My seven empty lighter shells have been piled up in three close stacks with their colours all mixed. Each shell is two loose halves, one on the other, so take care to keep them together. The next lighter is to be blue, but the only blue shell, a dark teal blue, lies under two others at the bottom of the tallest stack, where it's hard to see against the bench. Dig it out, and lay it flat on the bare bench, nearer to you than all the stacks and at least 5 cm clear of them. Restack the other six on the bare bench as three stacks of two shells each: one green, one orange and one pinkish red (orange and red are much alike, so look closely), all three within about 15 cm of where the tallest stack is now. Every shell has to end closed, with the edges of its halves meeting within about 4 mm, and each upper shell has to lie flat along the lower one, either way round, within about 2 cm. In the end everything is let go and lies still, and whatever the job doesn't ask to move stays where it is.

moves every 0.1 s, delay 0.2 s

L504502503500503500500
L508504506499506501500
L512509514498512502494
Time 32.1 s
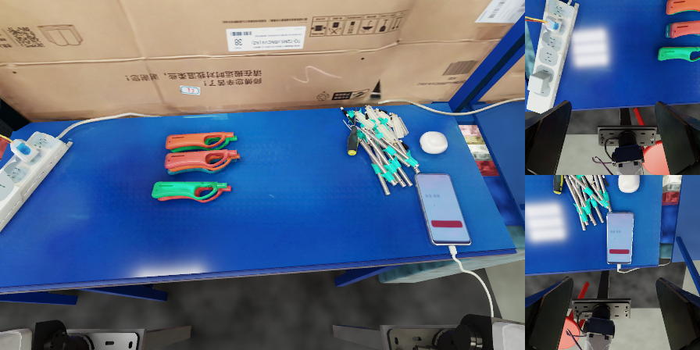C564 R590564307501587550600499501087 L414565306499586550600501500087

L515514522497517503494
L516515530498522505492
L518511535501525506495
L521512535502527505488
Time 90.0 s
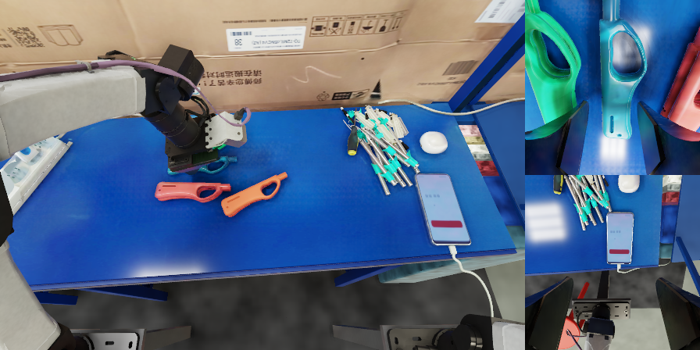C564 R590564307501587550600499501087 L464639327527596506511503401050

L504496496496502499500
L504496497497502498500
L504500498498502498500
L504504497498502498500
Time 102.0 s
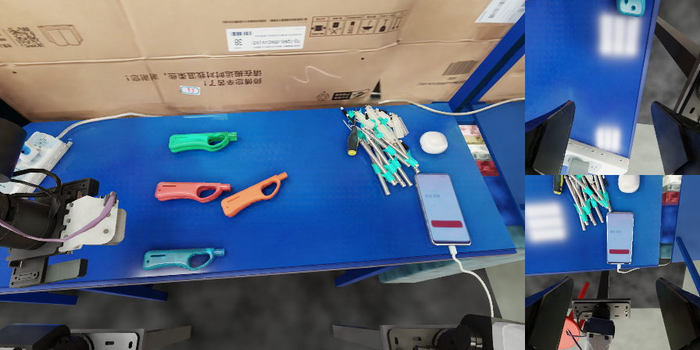C564 R590564307501587550600499501087 L429615276527596508510505401079

L499503495496502497500
L500504495496503498500
L502503494496502498500
L503502494497502498500
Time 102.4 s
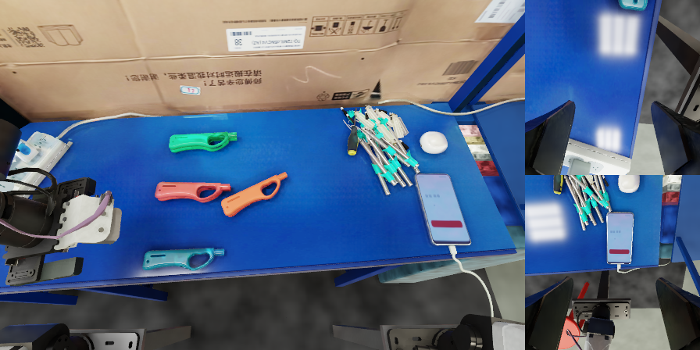C564 R590564307501587550600499501087 L427616277528596506510504401079

L503501494498502498500
L503500494498501498500
L503500494498501498500
L503500494498501498500
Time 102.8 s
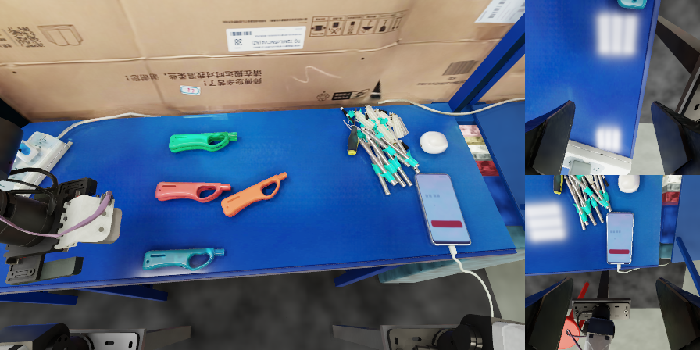C564 R590564307501587550600499501087 L427617277528596505509503400079

L503500494498501498500
L503500494498501498500
L503500494498501498500
L503500494498501498500
L503500494498501498500
L503500494498501498500
L502500495
L501500495
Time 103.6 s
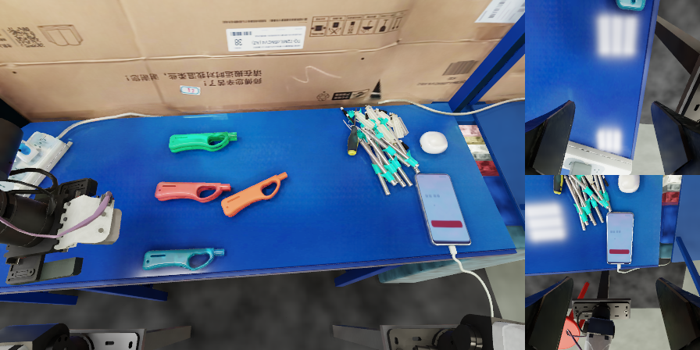C564 R590564307501587550600499501087 L428617276529596505508502400079

L501500495
L501500495
L501500496
L501500496
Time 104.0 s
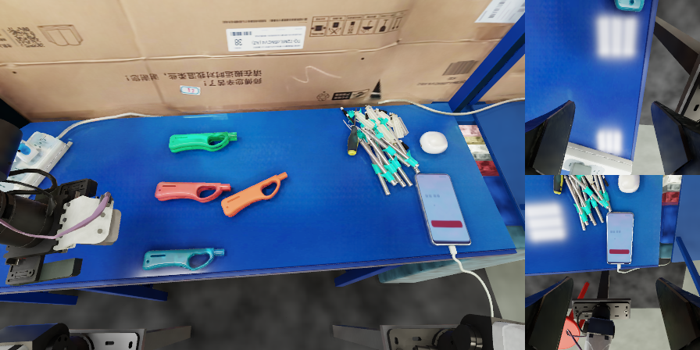C564 R590564307501587550600499501087 L428617276529596504508502400079

L501500496
L501500496
L501500496
L501500496
L501500497
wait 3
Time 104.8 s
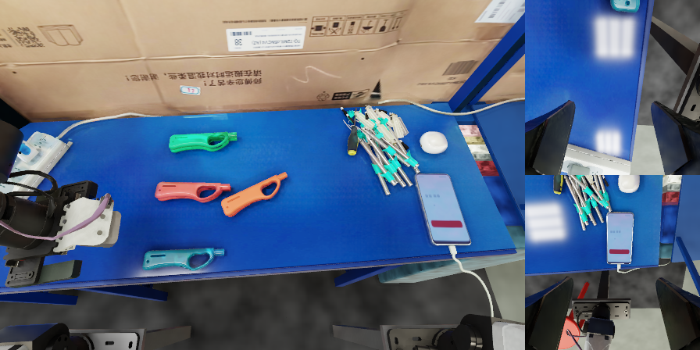C564 R590564307501587550600499501087 L428617275530595503508501400079

hold
hold
hold
hold
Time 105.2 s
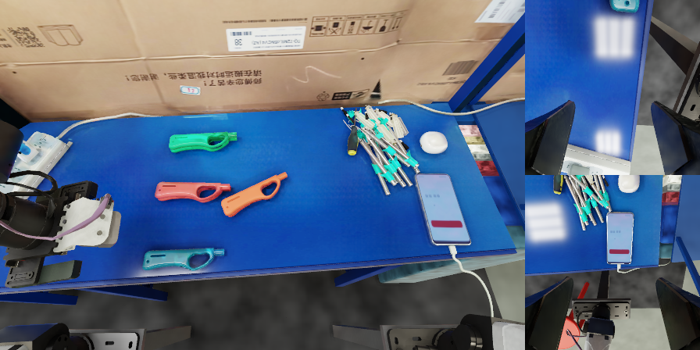C564 R590564307501587550600499501087 L428617275530595503508501400079

hold
hold
hold
hold
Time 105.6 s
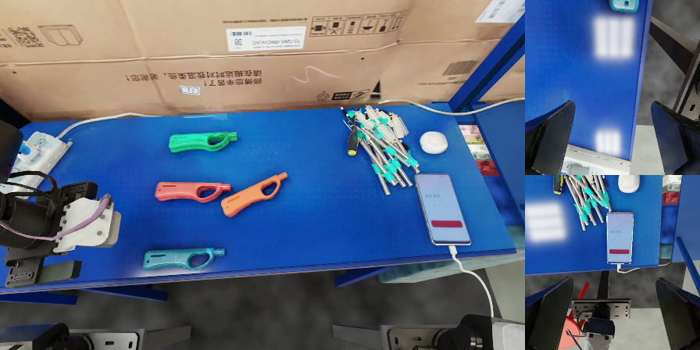C564 R590564307501587550600499501087 L428617275530595503508501400079

hold
hold
hold
hold
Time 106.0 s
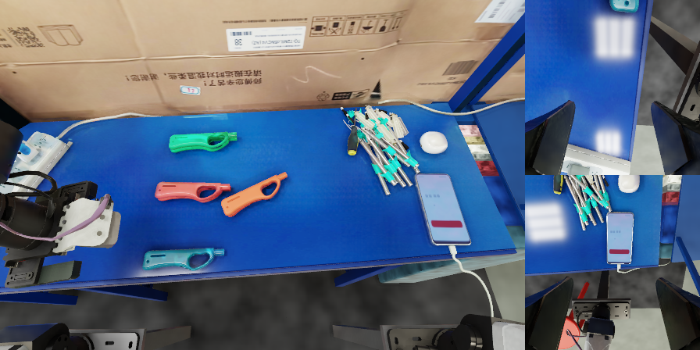C564 R590564307501587550600499501087 L428617275530595503508501400079

done
